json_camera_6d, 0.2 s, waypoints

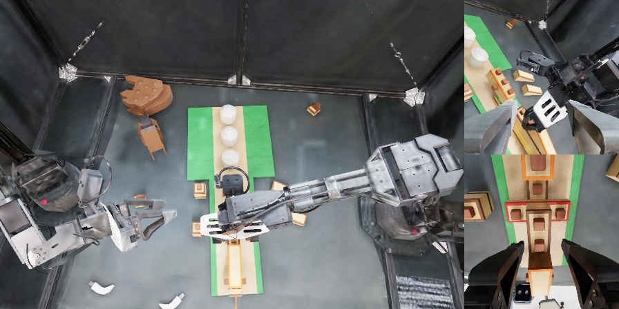R 9 205 770, 2 44 90, 100 -4 0, 47. L -133 108 621, 83 -25 50, 55 18 -82, 50. Camera 867, 1 -44 -90
{"right": {"position": [0.009, 0.205, 0.770], "rotation": [-0.035, -0.895, 0.444, 0.999, -0.040, -0.001], "gripper": 0.047}, "left": {"position": [-0.133, 0.108, 0.621], "rotation": [-0.115, -0.950, -0.292, 0.548, 0.184, -0.816], "gripper": 0.050}}

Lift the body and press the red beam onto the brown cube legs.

{"right": {"position": [0.006, 0.191, 0.732], "rotation": [-0.049, -0.895, 0.444, 0.999, -0.039, 0.031], "gripper": 0.047}, "left": {"position": [-0.126, 0.111, 0.628], "rotation": [-0.082, -0.973, -0.215, 0.457, 0.155, -0.876], "gripper": 0.050}}
